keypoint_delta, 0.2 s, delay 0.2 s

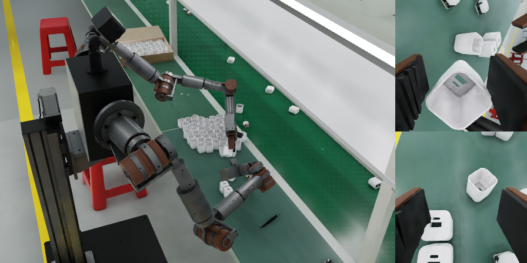R 146 1244 1509, -25 66 71, 94 -2 35, 50. L 159 1252 1697, 2 61 -79, -17 -78 -60, 42. Camera 1342, 0 56 83, 100 0 0

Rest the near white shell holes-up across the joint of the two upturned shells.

R508512500493464526484465522 L489514506533470494505462466
